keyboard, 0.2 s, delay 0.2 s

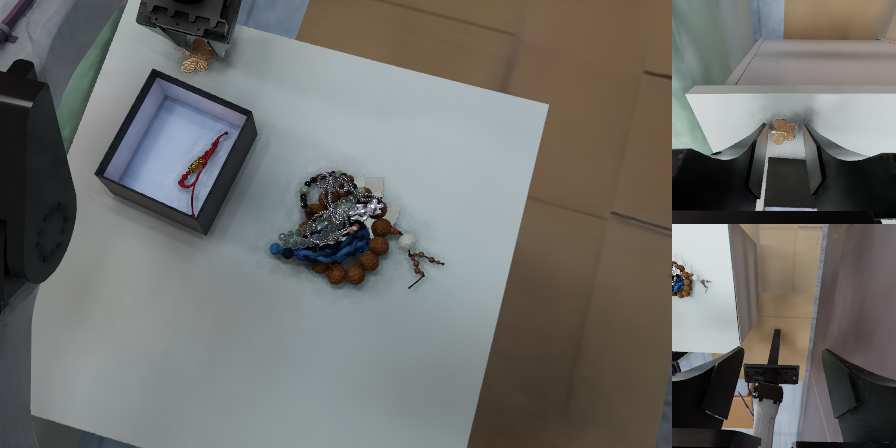R 296 450 50, 12 88 45, 97 0 -26, 87. L -132 737 390, 7 97 23, 96 0 -27, 38. Camera 755, 0 97 26, 100 0 0

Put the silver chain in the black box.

L> d14 r26 s5 e2
